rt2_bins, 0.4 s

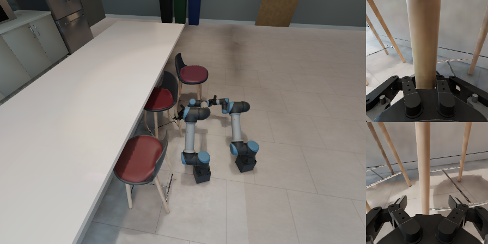R 836 -67 271, 45 82 -35, 85 -51 -9, 84. L 604 387 327, -27 89 -35, 96 26 -10, 15. Camera -834 661 1746, 68 -17 -71, -25 -97 0

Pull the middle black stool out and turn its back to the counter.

0 128 128 128 128 128 128 1 128 129 129 128 128 128 211
